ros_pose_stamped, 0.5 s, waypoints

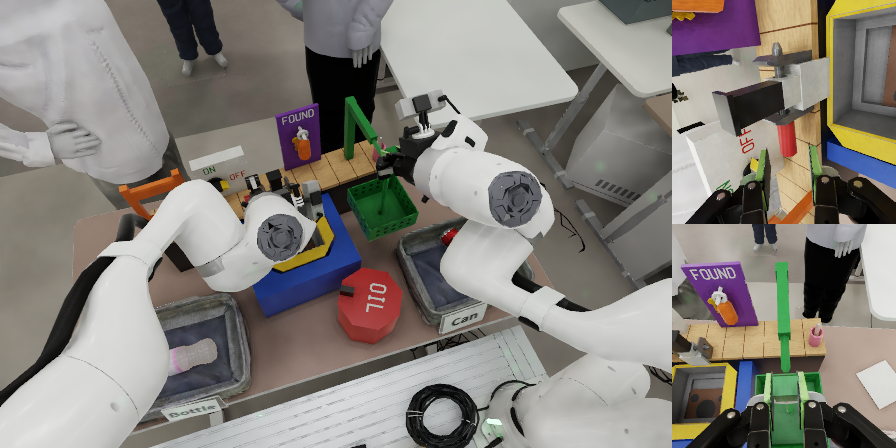R 511 -208 380, 78 9 -61, 11 -99 0, 23. L 578 67 240, 70 7 -71, -70 -7 -71, 35. Camera 53 45 988, 48 -15 -86, -29 -96 0
right_pose: {position: {x: 0.5112, y: -0.2076, z: 0.3800}, orientation: {x: -0.897, y: -0.047, z: -0.439, w: 0.025}}
right_gripper: {position: 0.0232}
left_pose: {position: {x: 0.5776, y: 0.0675, z: 0.2402}, orientation: {x: -0.686, y: 0.618, z: -0.258, w: 0.284}}
left_gripper: {position: 0.0351}

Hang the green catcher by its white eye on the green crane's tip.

right_pose: {position: {x: 0.5359, y: -0.2047, z: 0.3808}, orientation: {x: -0.897, y: -0.047, z: -0.439, w: 0.025}}
right_gripper: {position: 0.0000}
left_pose: {position: {x: 0.5782, y: 0.0688, z: 0.2403}, orientation: {x: -0.686, y: 0.618, z: -0.257, w: 0.286}}
left_gripper: {position: 0.0357}
